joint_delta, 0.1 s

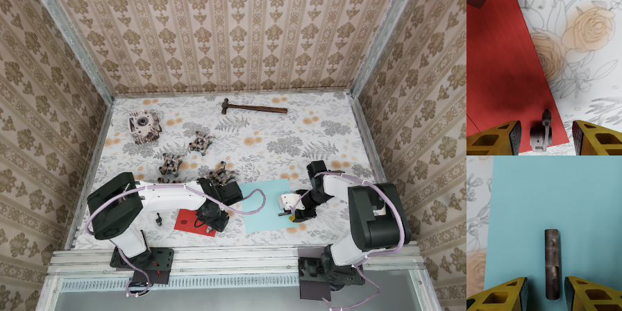R joints 10 90 36 -39 -30 -95, 185 -190 14, -13 48 -87, 97 24 -2, 27. L joints -60 95 52 -47 0 -35, 129 80 29, 0 0 -100, -41 -91 0, 38. Camera -152 -30 946, 52 6 -85, 7 -100 -3

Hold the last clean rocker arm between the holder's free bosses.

R505500501511501509499 L508517499518502504499
